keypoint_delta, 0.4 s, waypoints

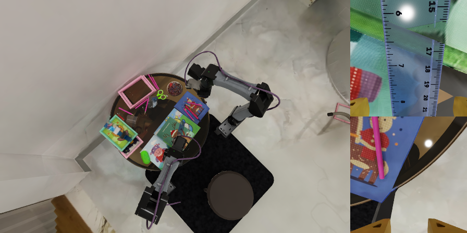R 160 1055 377, 1 100 0, 24 0 97, 23. L -6 1152 19, -2 100 -2, 97 1 -24, 57. Camera 1176, 0 98 22, 100 0 0

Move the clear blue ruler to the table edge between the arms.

R500500500499500495501500504 L501504501498500506507501505
